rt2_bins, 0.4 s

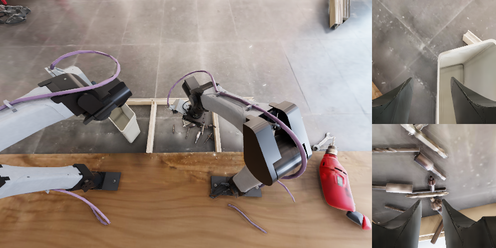R 282 -148 36, 5 17 -99, 97 -24 1, 24. L 271 266 198, 52 70 -48, 75 -65 -14, 45. Camera 30 -103 618, 38 3 -92, 4 -100 -2

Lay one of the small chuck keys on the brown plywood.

0 128 128 123 128 128 130 186 128 128 128 127 127 128 120
